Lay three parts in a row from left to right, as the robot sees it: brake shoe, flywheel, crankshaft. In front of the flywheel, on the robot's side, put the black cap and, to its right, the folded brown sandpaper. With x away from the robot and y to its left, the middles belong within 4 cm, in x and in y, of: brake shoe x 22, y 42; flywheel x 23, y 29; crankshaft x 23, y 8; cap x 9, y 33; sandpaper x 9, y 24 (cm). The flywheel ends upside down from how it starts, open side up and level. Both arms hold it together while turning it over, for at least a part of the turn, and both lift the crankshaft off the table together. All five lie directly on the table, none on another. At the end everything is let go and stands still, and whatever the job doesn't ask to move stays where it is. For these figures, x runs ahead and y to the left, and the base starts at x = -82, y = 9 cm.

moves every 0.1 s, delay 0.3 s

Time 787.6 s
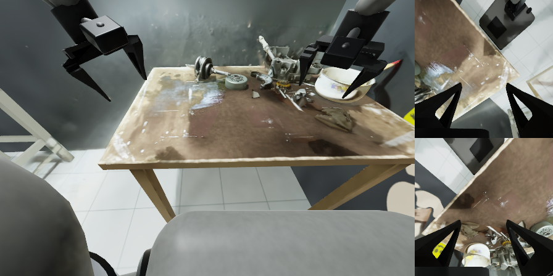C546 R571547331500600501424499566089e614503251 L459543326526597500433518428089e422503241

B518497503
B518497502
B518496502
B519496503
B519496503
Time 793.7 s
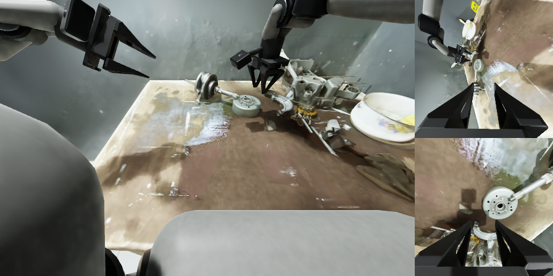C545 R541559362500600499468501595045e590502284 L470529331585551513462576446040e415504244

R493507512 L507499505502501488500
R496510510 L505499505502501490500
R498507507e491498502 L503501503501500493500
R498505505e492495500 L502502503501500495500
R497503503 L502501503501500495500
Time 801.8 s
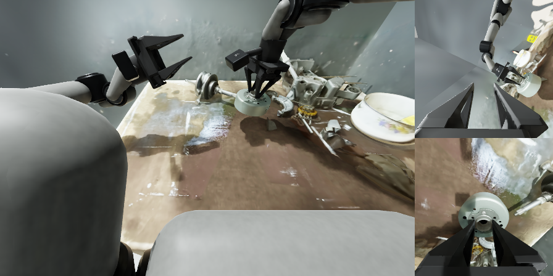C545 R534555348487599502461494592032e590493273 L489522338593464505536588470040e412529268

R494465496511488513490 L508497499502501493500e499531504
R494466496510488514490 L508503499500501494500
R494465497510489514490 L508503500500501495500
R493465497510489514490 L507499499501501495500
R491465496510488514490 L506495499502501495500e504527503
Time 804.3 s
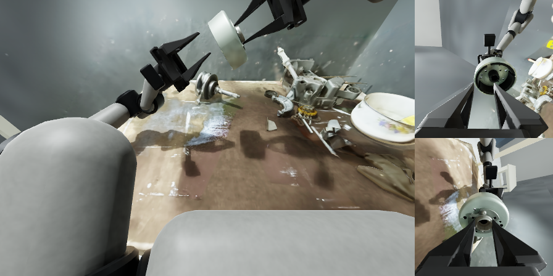C545 R515517338419558498444423529032e603502270 L498520339583444499554580474040e416559274

R496478499504500503490
R498479499503501503490
R498479499503501503490
R496479498503500503490
R497479498503500503490
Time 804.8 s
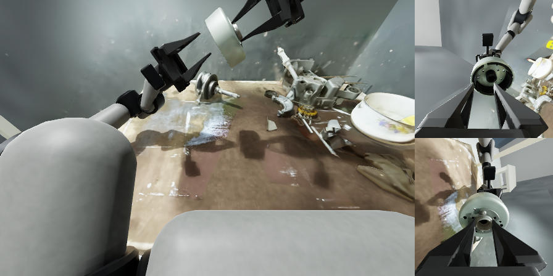C545 R514516339419558498444423529032e602502271 L498520339583444499554580474040e416559274

R498484499503500502490
R499492500
R500497501
R500498501
hold
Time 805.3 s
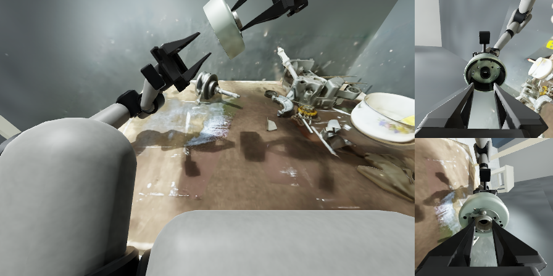C545 R513511338418557499445421527032e602501270 L498520339583444499554580474040e416559274

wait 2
L508496500
L516492500
L520489499
L521487498
L520489498
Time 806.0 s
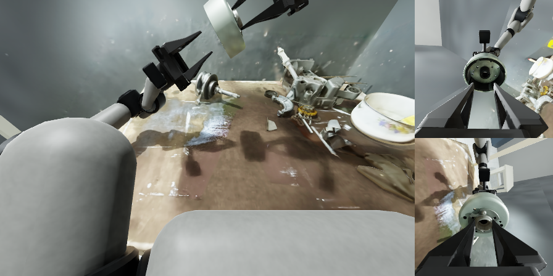C545 R513511338418557500445421528032e602501270 L500519339583444500555580474040e417559275

L518489498
L515491498
L513493498
L508497499500500500460
L504500499500500500460
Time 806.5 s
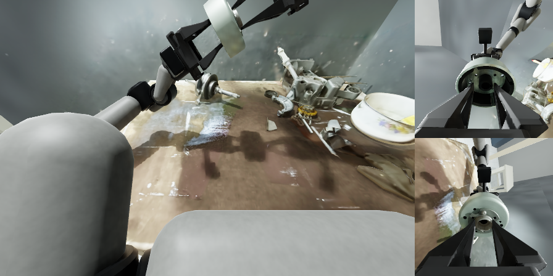C545 R513511338418557500445421527032e602501270 L508513339582443500555579474040e420560279

L501500499500500500472
L501500499500501500472
L501500499500501500471
R501502500500500505490 L501500499500500505490
R501503500500500511490 L501501499500500511490
R501505501500500517490 L501501498501500518490
R502506501499500520490 L501502499500500520490
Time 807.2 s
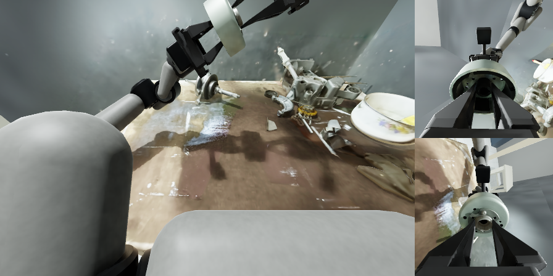C545 R513510338417556500447420527032e602501270 L511511339583444500554580474029e420559280

R502506501499500521490 L502502499500501521490
R501507501499500520490 L501503499500501521490
R501506500499500520490 L500502498500500521490
R501506500499500520490 L500502498501500521490
R501507501499500521490 L501502498501500522490
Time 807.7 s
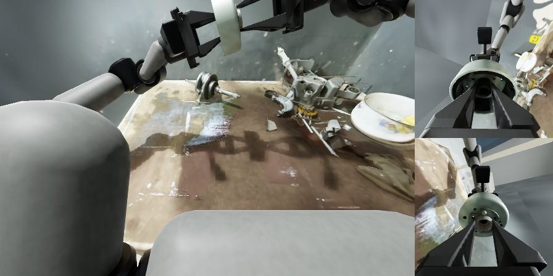C545 R514511339404528501474407526032e606507270 L511512340596471500528592474029e415544277

R500507501499500520490 L500503498500500522490
R499506501499500520490 L499501497500501521490
R498505500499500520490 L499501498501501521490
R498506500499500520490 L500502498501501521490
R499506500499500520490 L500502498501500521490
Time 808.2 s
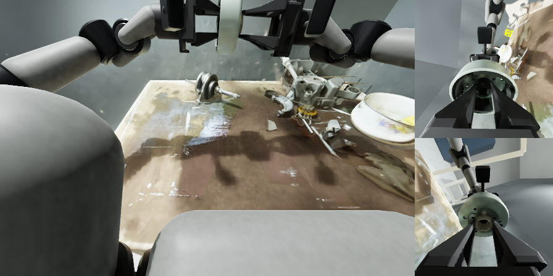C545 R514512339400491501509404526032e609516273 L511512340600507500493596474029e414529274

R499505501499500516490e503540511 L499502498501500517490
R498505501499500513490e502540509 L499502499500500513490
R498506501499500507490 L499503500500501508490
R499505501498500503490 L499503499500501503490
R499502500
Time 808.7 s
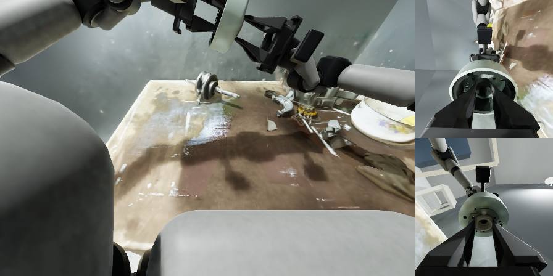C545 R514513338408460500538411526032e610530278 L511512339592539501463589475029e416520274

R498501500
R498501500
R498501500
hold
hold
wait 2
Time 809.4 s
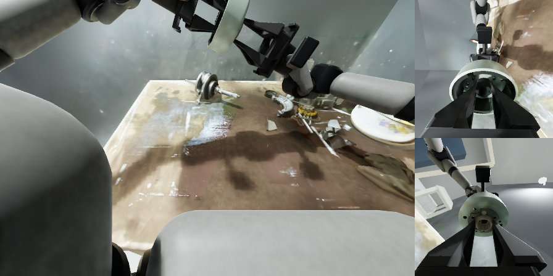C545 R514514339410457501542413527032e610534280 L511513340590543501459587474029e416519274

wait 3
R500501500500500500517
R500501500500500500517
R501501500500501499515
R500503500 L502498501
R499503500 L502497501
R499503500 L502498501
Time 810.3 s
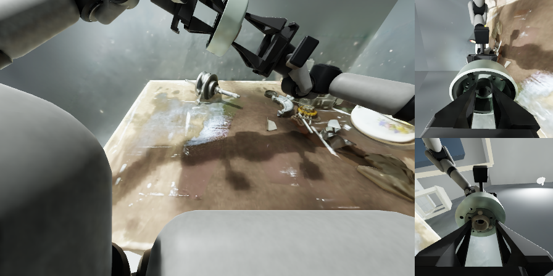C545 R513514339411455501543414527047e610535280 L510514339590544500457587474029e416519274

R499503500 L502498501
R510510500500500495500 L502498501
R521517500500500492500 L502498500
R527522501500500486500e511493484 L494505506499498503490
R526527505499501480500e509489483 L485509514499495506490
R520530503499500478500 L478516520497493511490
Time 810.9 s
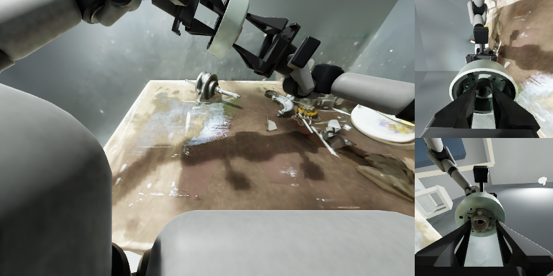C545 R515515338409458501541413527048e610534278 L511515338590544499457586474029e416519274

R516530502499500479500 L475519522496492513490
R510520499499500486500 L482511516498494509490
R510519499499500485500 L484508514498494510490
R512526500499499480500 L480512517497493515490
R516527502499500478507 L477515521496491517490
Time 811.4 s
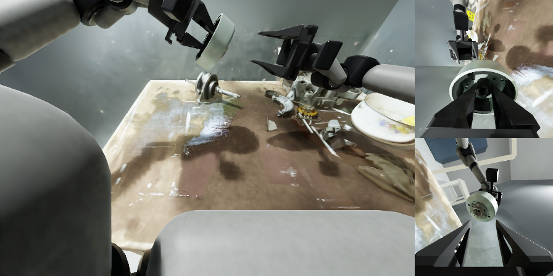C545 R525522340401485502515404526048e613527272 L504524344581558502446577467029e417519274

R515525501499500478507 L479516519496491516490
R514526500499500478505 L481513516497493516490
R514525500499500478500 L481512517497493517490
R514526501499500478500 L480512518497492517490
R515526502499501478500 L481513517497492516490
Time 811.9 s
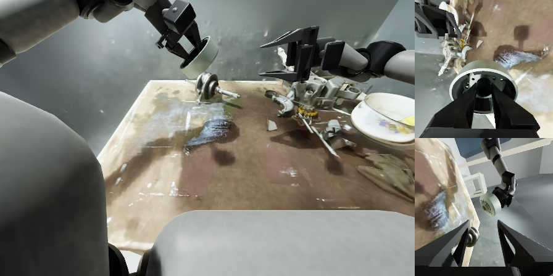C545 R530531341401517501484405526054e613521270 L494534352562579505431557454029e419517276

R515525502499501478500 L480513517497492516490e513487507
R515525502498500478500 L479513518496491517490e515484508
R515525502498501479500 L477510519497491518490
R514526501498501479500 L478508520498492517490
R515526501499500479500 L479515519497493516490
